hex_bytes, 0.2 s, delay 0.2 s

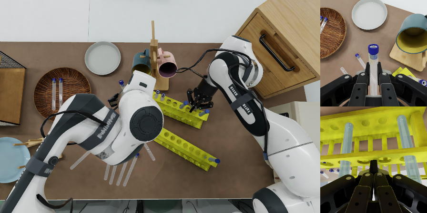R 162 793 116, -36 73 -58, 85 0 -53, 0. L -113 646 161, -28 87 40, 90 9 43, 15. Camera 897, 2 99 16, 100 -2 0

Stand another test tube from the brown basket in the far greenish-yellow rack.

800800800800800800FFD78C8E177D7EF8D2801FFF
